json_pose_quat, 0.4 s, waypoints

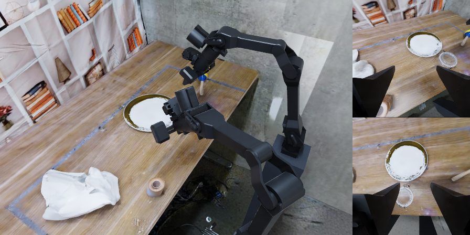R 457 -204 213, 48 9 -87, -6 -99 -14, 61. L 394 48 205, 70 -31 -65, -41 -91 -1, 86. Camera 42 595 848, 37 -62 -69, -86 -51 0
{"right": {"position": [0.457, -0.204, 0.213], "rotation": [0.060, -0.966, 0.049, -0.248], "gripper": 0.061}, "left": {"position": [0.394, 0.048, 0.205], "rotation": [0.083, 0.886, -0.194, 0.413], "gripper": 0.086}}

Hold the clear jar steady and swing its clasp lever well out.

{"right": {"position": [0.498, -0.172, 0.131], "rotation": [0.075, -0.984, 0.087, -0.133], "gripper": 0.062}, "left": {"position": [0.355, -0.091, 0.122], "rotation": [0.140, 0.848, -0.293, 0.418]}}
